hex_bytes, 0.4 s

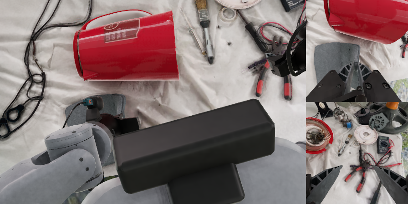R 286 827 292, -24 84 49, 87 -3 49, 78. L -76 883 137, 19 90 40, 95 -27 16, 9. Camera 985, 0 98 20, 100 0 0

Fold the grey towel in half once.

8008008008008008000008137097737C285C774FFF
